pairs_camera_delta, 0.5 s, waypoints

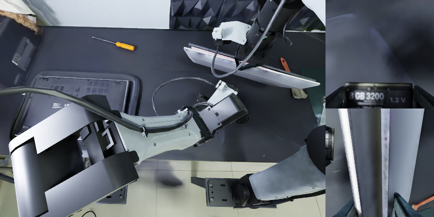R 226 -133 442, 7 29 96, 38 -89 24, 33. L 176 -11 544, 40 -31 86, 83 52 -20, 68. Camera 558, 0 -37 -93

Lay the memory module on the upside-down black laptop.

R: position x=-5 y=+18 z=+5 rotation rx=+4.1 ry=+2.0 rz=-0.2 grip=-11 | L: position x=-63 y=+0 z=-4 rotation rx=+0.3 ry=-0.2 rz=+0.4 grip=-10
